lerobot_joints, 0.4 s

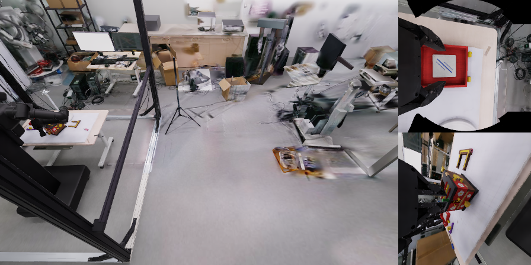R joints -39 -48 94 -133 107 -14 67, 280 -4 154, 62 32 -72, -46 89 -1, 20. L joints -50 34 -61 -54 88 51 27, 530 298 23, 28 0 -96, 4 -100 1, 96. Camera -1253 -1711 1713, 67 -1 -74, -2 -100 0
{"right_j1.pos": -38.8, "right_j2.pos": -47.6, "right_j3.pos": 94.0, "right_j4.pos": -132.9, "right_j5.pos": 107.5, "right_j6.pos": -14.4, "right_j7.pos": 67.0, "right_grip.pos": 18, "left_j1.pos": -50.3, "left_j2.pos": 33.9, "left_j3.pos": -61.1, "left_j4.pos": -54.2, "left_j5.pos": 88.0, "left_j6.pos": 50.6, "left_j7.pos": 27.1, "left_grip.pos": 89}

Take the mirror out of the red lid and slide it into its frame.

{"right_j1.pos": -38.8, "right_j2.pos": -47.6, "right_j3.pos": 94.0, "right_j4.pos": -132.9, "right_j5.pos": 107.5, "right_j6.pos": -14.4, "right_j7.pos": 67.0, "right_grip.pos": 18, "left_j1.pos": -49.7, "left_j2.pos": 36.9, "left_j3.pos": -59.6, "left_j4.pos": -59.4, "left_j5.pos": 91.3, "left_j6.pos": 52.5, "left_j7.pos": 31.3, "left_grip.pos": 97}
